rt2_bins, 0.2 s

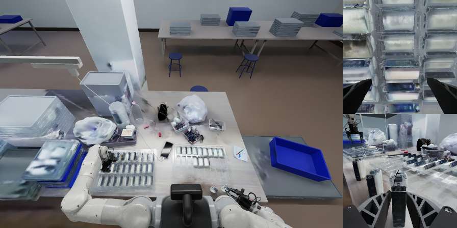R 168 -365 57, 60 79 -17, 79 -61 -5, 21. L 327 537 122, 0 0 -100, -100 -1 0, 80. Camera -46 59 1202, 64 0 -76, 1 -100 0

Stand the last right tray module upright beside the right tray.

0 125 127 125 128 126 129 238 128 128 128 128 128 128 0
